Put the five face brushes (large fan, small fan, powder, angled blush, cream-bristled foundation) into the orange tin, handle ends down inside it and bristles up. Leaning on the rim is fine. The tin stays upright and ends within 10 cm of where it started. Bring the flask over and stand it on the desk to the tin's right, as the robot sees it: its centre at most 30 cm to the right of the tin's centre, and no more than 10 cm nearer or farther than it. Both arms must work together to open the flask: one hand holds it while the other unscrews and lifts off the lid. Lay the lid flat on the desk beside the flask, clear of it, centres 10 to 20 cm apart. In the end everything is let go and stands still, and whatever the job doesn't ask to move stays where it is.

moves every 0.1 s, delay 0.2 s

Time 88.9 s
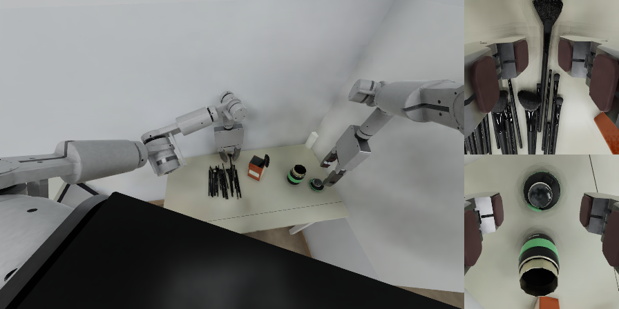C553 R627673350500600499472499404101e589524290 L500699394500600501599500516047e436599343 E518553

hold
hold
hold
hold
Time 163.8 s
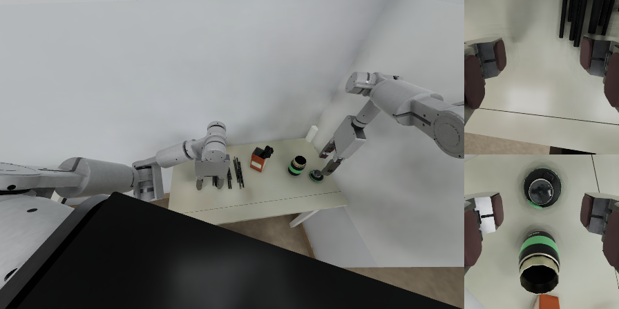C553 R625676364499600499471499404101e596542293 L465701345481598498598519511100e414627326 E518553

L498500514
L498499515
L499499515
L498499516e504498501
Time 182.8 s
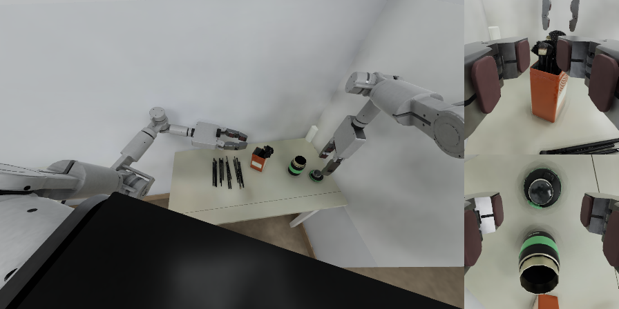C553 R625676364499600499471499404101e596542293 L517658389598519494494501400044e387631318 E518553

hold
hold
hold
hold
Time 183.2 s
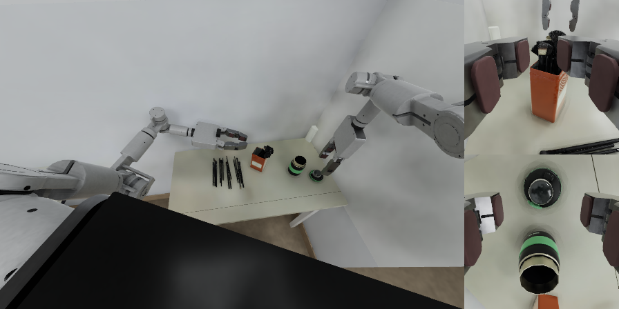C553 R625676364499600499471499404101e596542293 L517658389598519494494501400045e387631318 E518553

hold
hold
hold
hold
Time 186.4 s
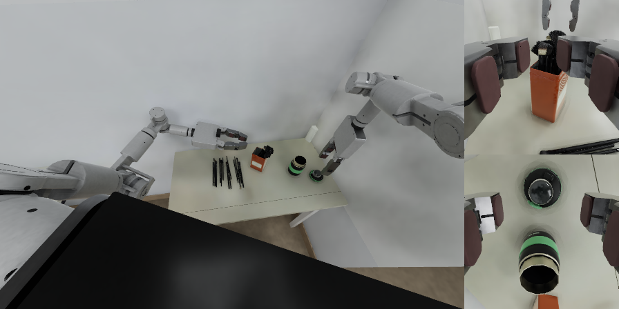C553 R625676364499600499471499404101e596542293 L517658389598519494494501400044e387631318 E518553

hold
hold
hold
hold
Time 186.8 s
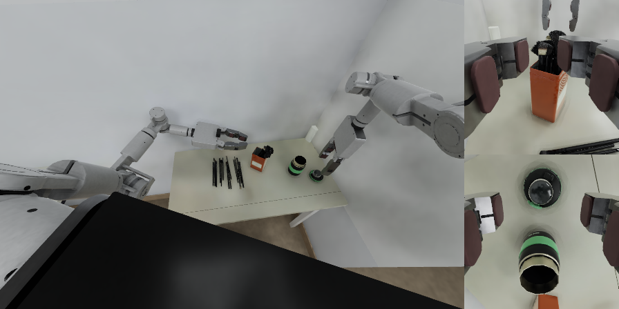C553 R625676364499600499471499404101e596542293 L517658389598519494494501400045e387631318 E518553

hold
hold
hold
hold
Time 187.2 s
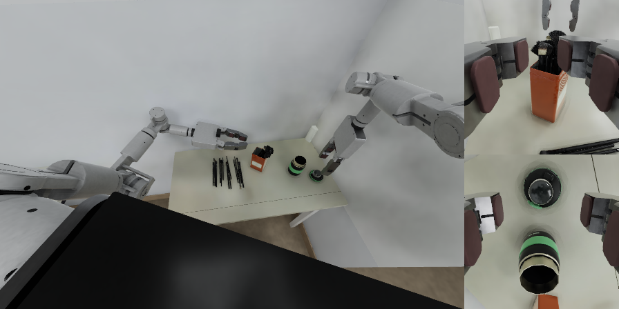C553 R625676364499600499471499404101e596542293 L517658389598519494494501400045e387631318 E518553

hold
hold
hold
hold
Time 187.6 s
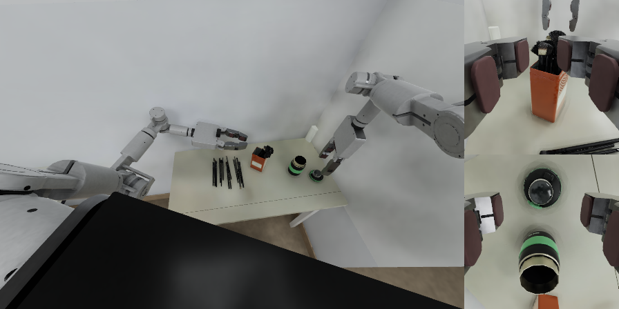C553 R625676364499600499471499404101e596542293 L517658389598519494494501400044e387631318 E518553

hold
hold
hold
hold
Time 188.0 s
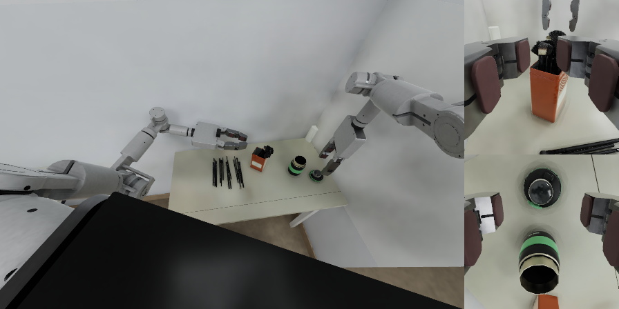C553 R625676364499600499471499404101e596542293 L517658389598519494494501400044e387631318 E518553

hold
hold
hold
hold
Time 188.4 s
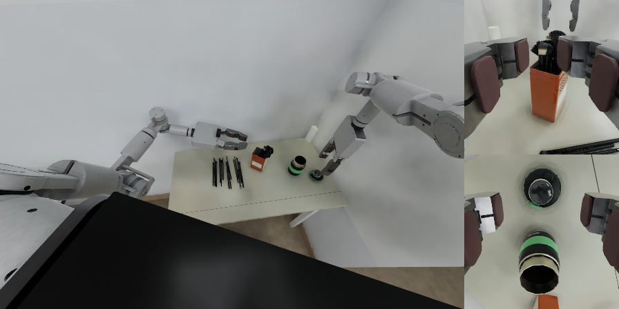C553 R625676364499600499471499404101e596542293 L517658389598519494494501400045e387631318 E518553

hold
hold
hold
hold
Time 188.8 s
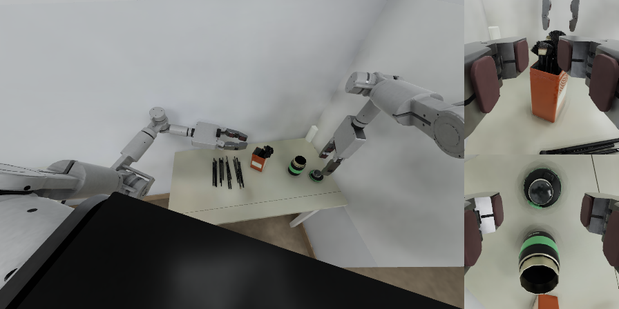C553 R625676364499600499471499404101e596542293 L517658389598519494494501400045e387631318 E518553

hold
hold
hold
hold
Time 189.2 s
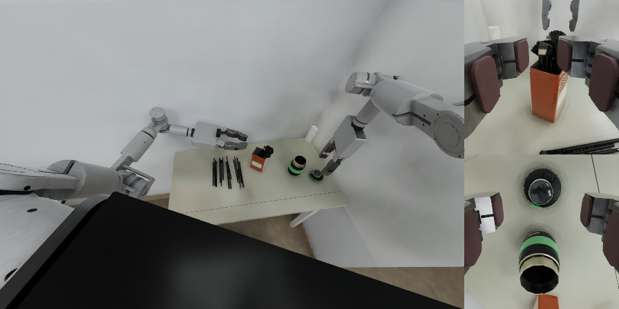C553 R625676364499600499471499404101e596542293 L517658389598519494494501400044e387631318 E518553

hold
hold
hold
hold
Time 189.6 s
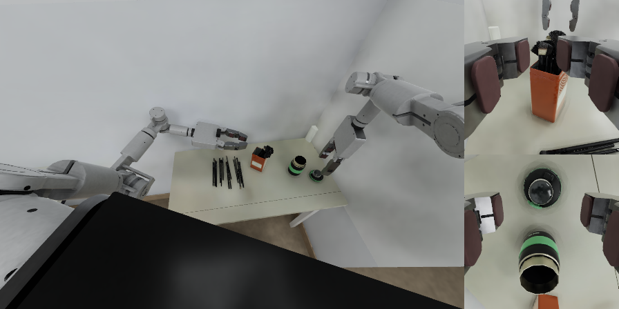C553 R625676364499600499471499404101e596542293 L517658389598519494494501400044e387631318 E518553

hold
hold
hold
hold
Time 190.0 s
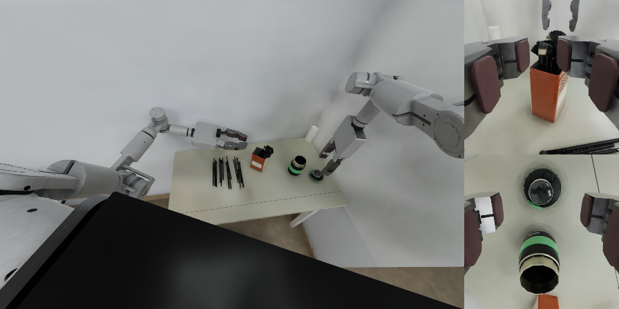C553 R625676364499600499471499404101e596542293 L517658389598519494494501400045e387631318 E518553

hold
hold
hold
hold
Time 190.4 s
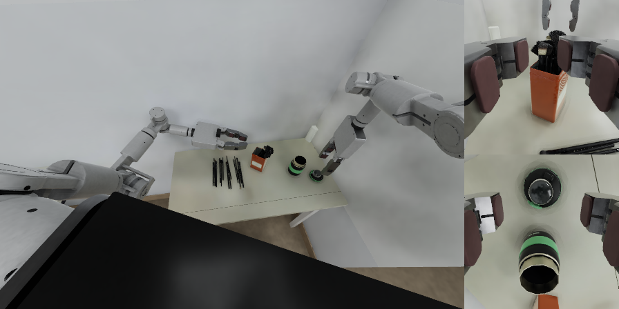C553 R625676364499600499471499404101e596542293 L517658389598519494494501400045e387631318 E518553

hold
hold
hold
hold
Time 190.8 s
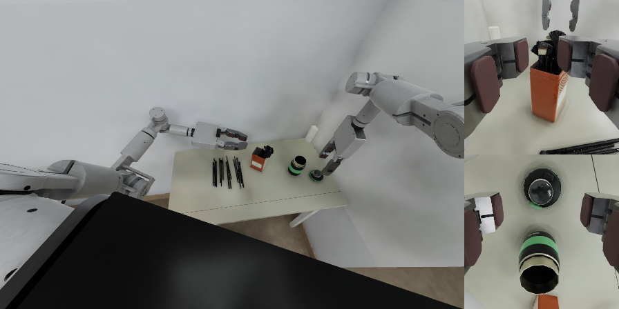C553 R625676364499600499471499404101e596542293 L517658389598519494494501400044e387631318 E518553

hold
hold
hold
hold
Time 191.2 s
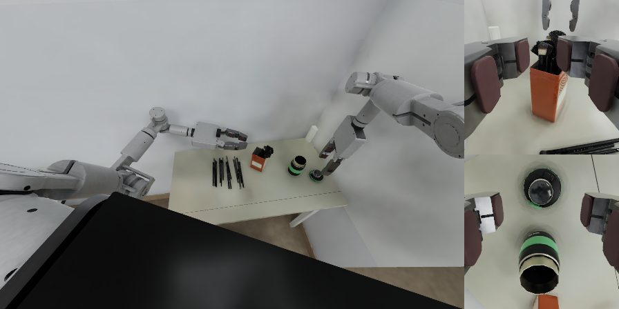C553 R625676364499600499471499404101e596542293 L517658389598519494494501400044e387631318 E518553

hold
hold
hold
hold
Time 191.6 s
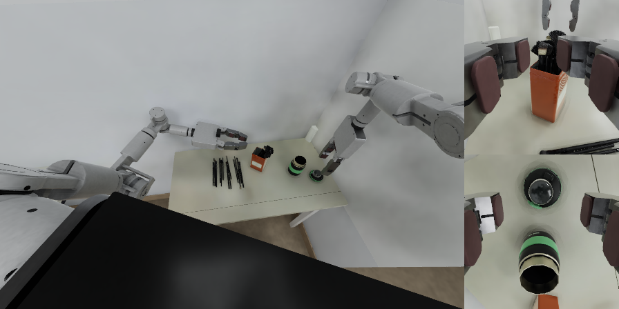C553 R625676364499600499471499404101e596542293 L517658389598519494494501400044e387631318 E518553

hold
hold
hold
hold
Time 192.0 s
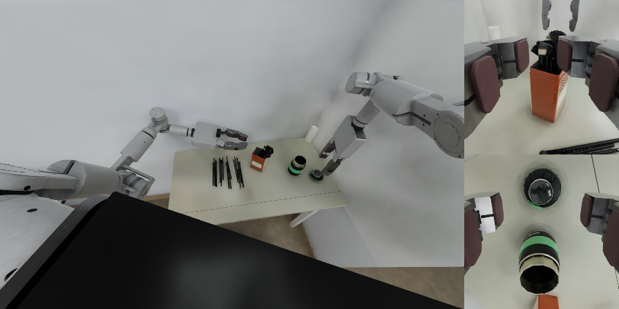C553 R625676364499600499471499404101e596542293 L517658389598519494494501400045e387631318 E518553

hold
hold
hold
hold
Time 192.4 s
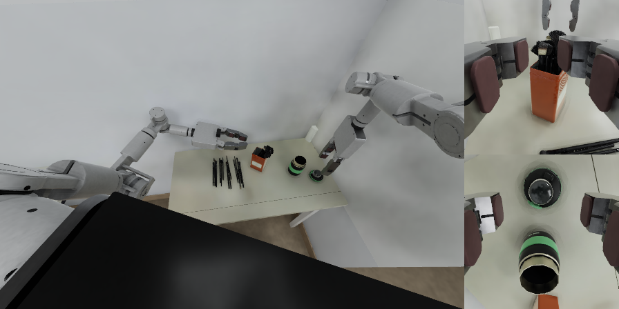C553 R625676364499600499471499404101e596542293 L517658389598519494494501400045e387631318 E518553

hold
hold
hold
hold
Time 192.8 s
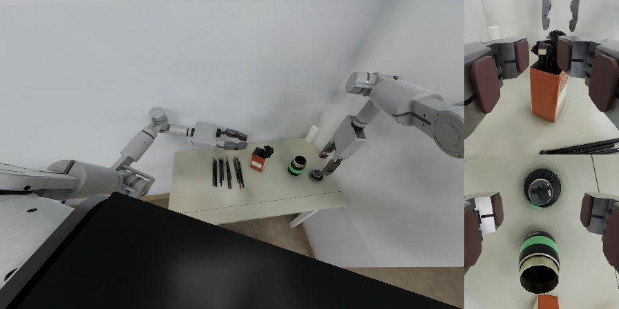C553 R625676364499600499471499404101e596542293 L517658389598519494494501400044e387631318 E518553

hold
hold
hold
hold
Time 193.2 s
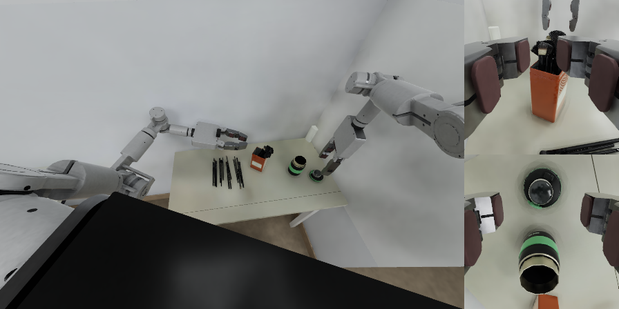C553 R625676364499600499471499404101e596542293 L517658389598519494494501400044e387631318 E518553

hold
hold
hold
hold
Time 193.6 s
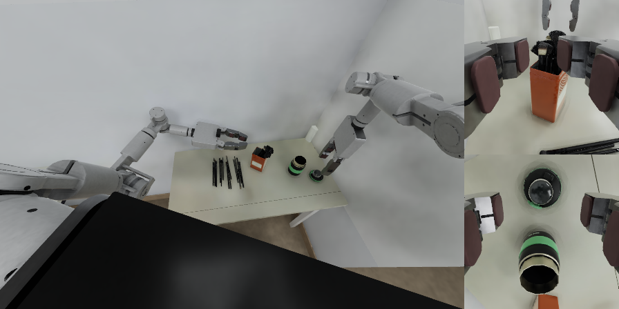C553 R625676364499600499471499404101e596542293 L517658389598519494494501400045e387631318 E518553

hold
hold
hold
hold
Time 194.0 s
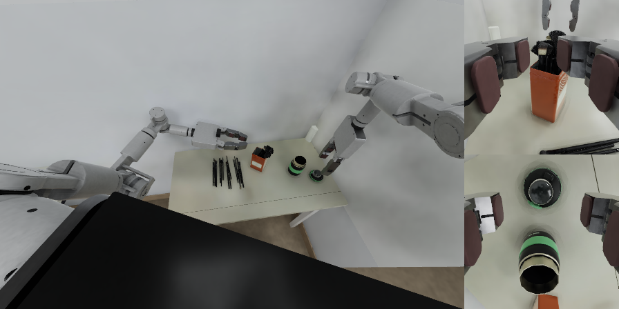C553 R625676364499600499471499404101e596542293 L517658389598519494494501400043e387631318 E518553

done
